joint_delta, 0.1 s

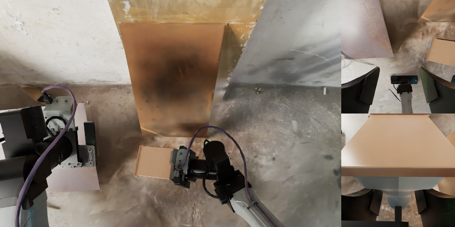R joints 29 86 38 15 -49 -25, 257 46 100, 12 93 -36, 99 -13 -1, 62. L joints 11 84 111 -88 6 9, 269 270 314, 49 -1 -87, 0 -100 2, 87. Camera 152 4 921, 34 5 -94, 2 -100 -5

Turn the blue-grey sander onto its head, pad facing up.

R492505480645451528459
